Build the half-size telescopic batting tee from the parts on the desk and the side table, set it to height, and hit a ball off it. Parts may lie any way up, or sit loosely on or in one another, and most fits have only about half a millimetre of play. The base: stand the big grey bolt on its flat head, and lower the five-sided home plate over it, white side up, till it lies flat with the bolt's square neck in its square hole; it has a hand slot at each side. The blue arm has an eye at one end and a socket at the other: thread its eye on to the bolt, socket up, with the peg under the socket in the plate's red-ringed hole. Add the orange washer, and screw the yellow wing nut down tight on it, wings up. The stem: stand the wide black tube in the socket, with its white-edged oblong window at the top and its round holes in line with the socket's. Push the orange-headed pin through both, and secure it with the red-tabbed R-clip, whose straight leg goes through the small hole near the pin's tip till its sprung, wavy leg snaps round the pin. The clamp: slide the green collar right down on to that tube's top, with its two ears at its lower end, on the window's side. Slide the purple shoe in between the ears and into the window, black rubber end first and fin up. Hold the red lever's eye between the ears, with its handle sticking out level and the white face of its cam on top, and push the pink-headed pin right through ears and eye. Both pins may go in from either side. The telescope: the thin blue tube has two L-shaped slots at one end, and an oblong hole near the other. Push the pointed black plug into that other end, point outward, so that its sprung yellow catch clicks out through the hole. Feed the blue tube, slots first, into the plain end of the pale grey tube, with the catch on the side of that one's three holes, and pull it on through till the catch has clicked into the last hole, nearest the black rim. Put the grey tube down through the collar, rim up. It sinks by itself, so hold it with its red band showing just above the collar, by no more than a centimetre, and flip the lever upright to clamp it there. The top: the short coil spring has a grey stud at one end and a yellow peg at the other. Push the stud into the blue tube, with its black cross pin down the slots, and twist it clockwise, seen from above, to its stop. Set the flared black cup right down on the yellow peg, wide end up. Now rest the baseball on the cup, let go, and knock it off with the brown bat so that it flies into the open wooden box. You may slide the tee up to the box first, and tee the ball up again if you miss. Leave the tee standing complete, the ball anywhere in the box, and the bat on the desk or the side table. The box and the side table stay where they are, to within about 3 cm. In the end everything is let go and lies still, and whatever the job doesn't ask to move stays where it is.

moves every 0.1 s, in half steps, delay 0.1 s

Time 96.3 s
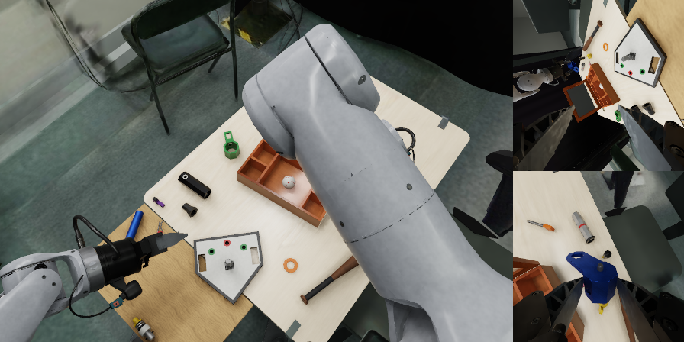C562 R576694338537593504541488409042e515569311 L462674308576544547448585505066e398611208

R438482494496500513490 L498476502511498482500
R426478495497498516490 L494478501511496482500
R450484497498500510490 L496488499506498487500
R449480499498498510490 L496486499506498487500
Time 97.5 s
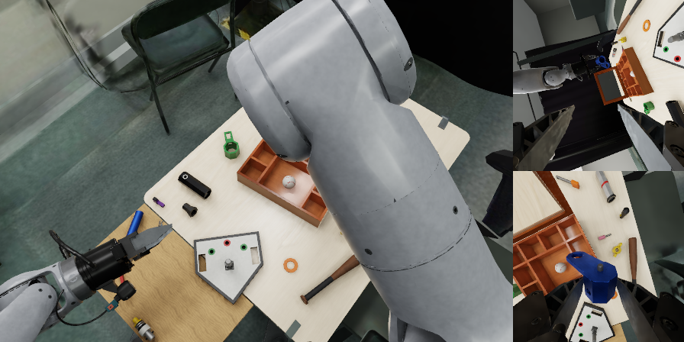C562 R543679336514599501549494413042e513549299 L460660309583505556480596521066e399615206

R449460503500492512490 L500478502509498483500
R436452507502490513490 L500478502509498481500
R459466505501494508490 L500486500506500487500
R457466505501494508490e523468484 L500492502504500490500
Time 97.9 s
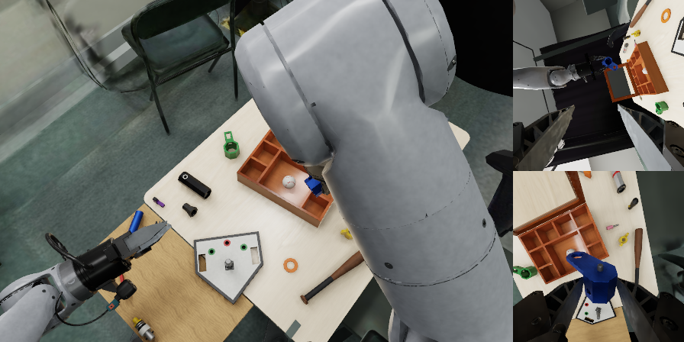C562 R534672336507600501553497415042e515542294 L460656310582493556490596527066e400617207

R449460503500492510490e530464481 L500490502504498490500
R436452507502490514490 L500488502506498491500
R456466507502494511490 L502494500503500494500
R459464505503492509490
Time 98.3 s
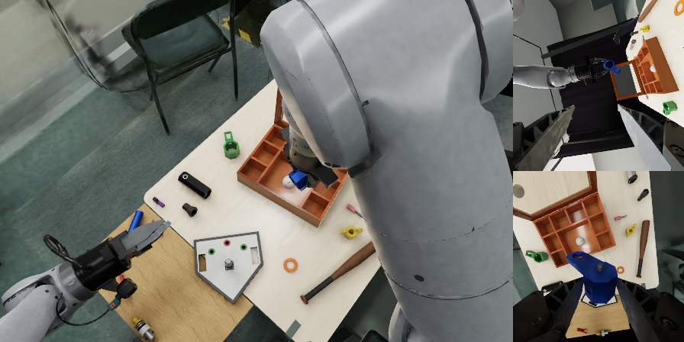C562 R524665336500600501557501418042e519536290 L459653310581486557495595530066e401618207

R451454500502490511490
R443446502504488513490e525468470
R461462503503492509490e525476482
R464458500503490507490
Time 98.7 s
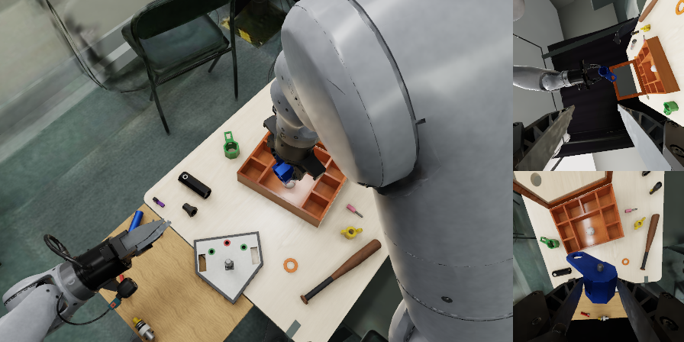C562 R516657336493600502563506422042e522531285 L460653310581486556495595530066e401619208

R458448497505486509490
R450438497508484512490
R468458499505490507490
R472458495505490505490e523480473
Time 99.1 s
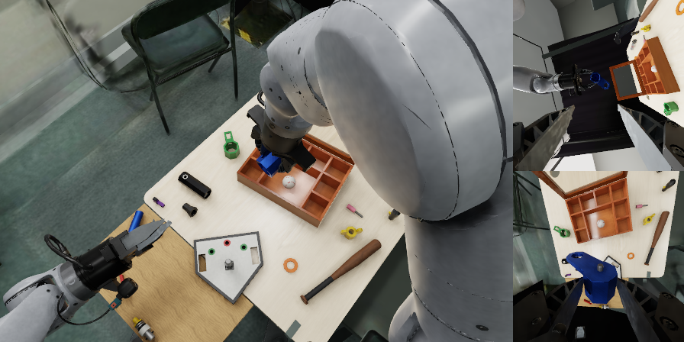C562 R508647336487599504568512428042e525527279 L460653310581486556496595530066e401619208

R471454493507488505490e527478472
R468452497507488507490
R476462496505490507490
R480470497505492505490
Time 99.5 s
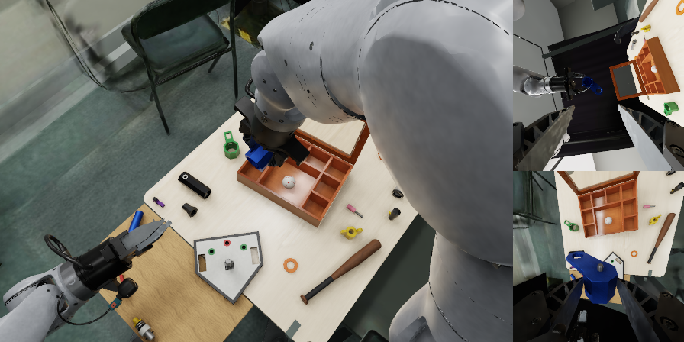C562 R503639334484598507573516434042e529523274 L460653310581486556496595530066e401619208

R488482498504496503490
R490486498502496502490
R490486496502496502490
R488484498502496502490
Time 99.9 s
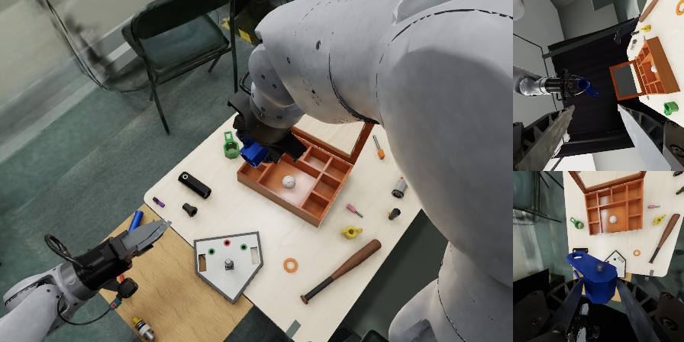C562 R501636334481598508575519437042e530522271 L460653310581486556496595530066e401619208

R490486498502494502490
R490486498e515494496
R488484498502496502490
R488486500
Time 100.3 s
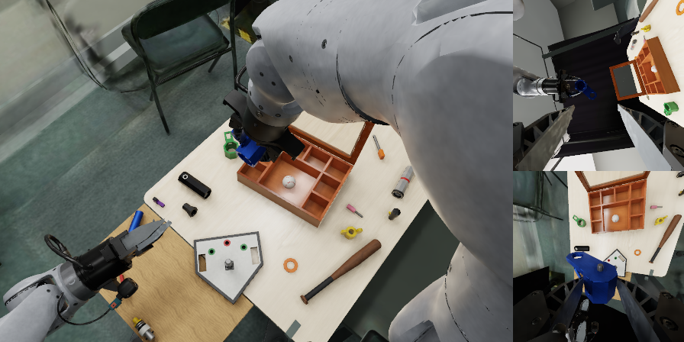C562 R499633333480598508577520439042e532521270 L460653310581486556496595530066e401619208

R494490501
R496496501
hold
hold
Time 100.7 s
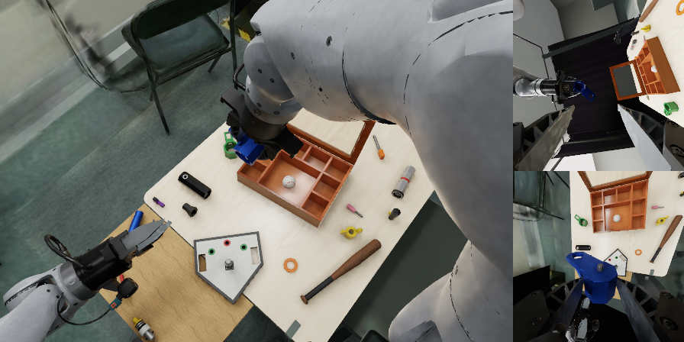C562 R498632333480598508577521440042e532521269 L460653310581486556496595530066e401619208

hold
R483510493
R470520485
R458534475
R450540469
R453540468
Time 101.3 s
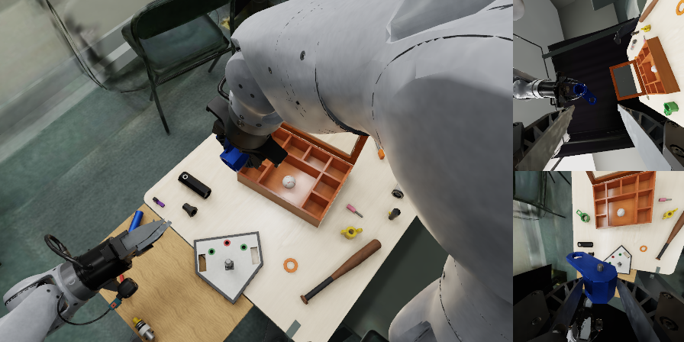C562 R491636330479597509577522440042e529522270 L460653310581486556496595530066e401619208

R455540468e485510518
R452544470e488512524
R445544464
R449540469
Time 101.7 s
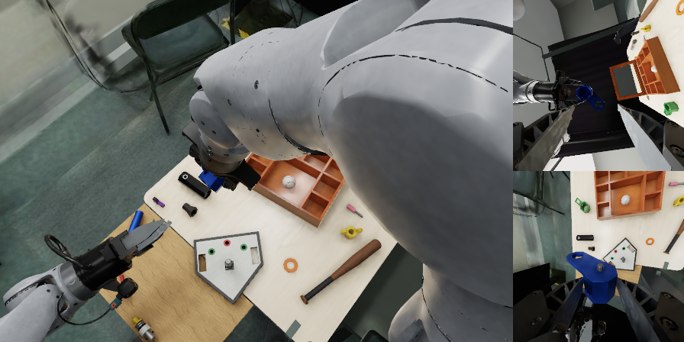C562 R481643324479597509577522440042e524524272 L460653310581486556496595530066e401619208

R458534475
R467528480e495512528
R474524483e505510531
R476518484
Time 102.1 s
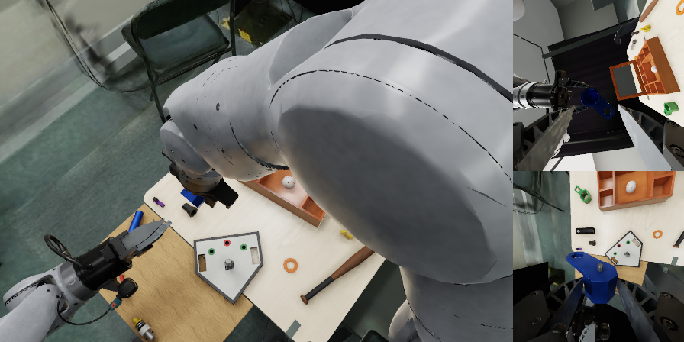C562 R473650320480598509577522440042e520527275 L460653310581486556496595530066e401619208

R487510492
R489508494
R489510494e507504519
R487512492e508506522
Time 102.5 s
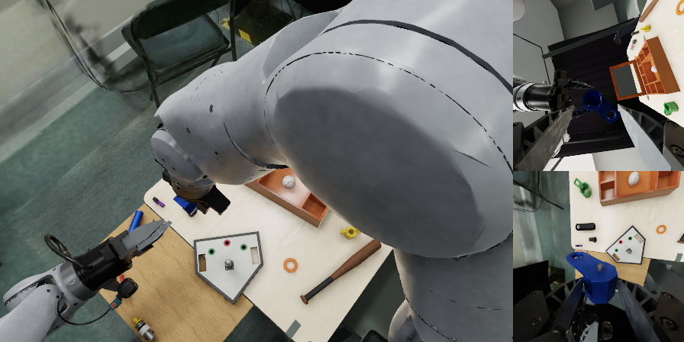C562 R470652318480598509577522440042e520529278 L460653310581486556496595530066e401619208

R487510492
R489508494
R489508494
R493508495
